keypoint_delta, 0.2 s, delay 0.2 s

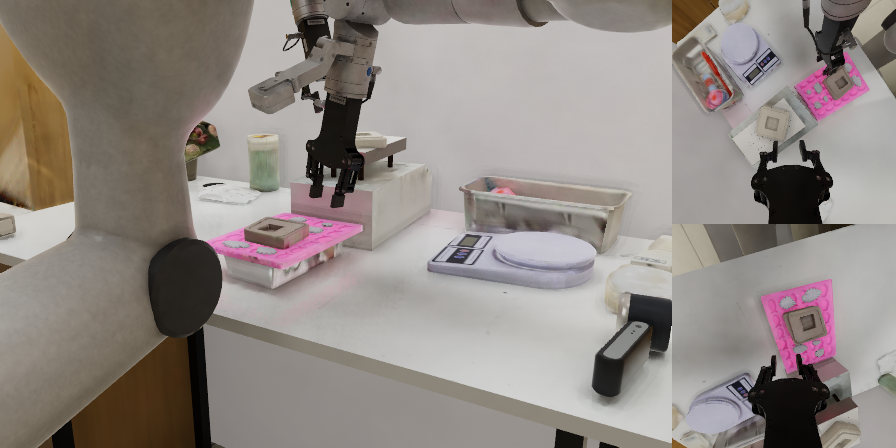R -13 207 869, -18 98 5, -69 -16 71, 36. L -10 104 1078, 22 94 -26, -90 8 -43, 39. Camera 325, 0 28 96, 100 0 0

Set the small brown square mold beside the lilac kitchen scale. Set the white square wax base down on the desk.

R470503515520498493513508472 L527504493480501506478507490
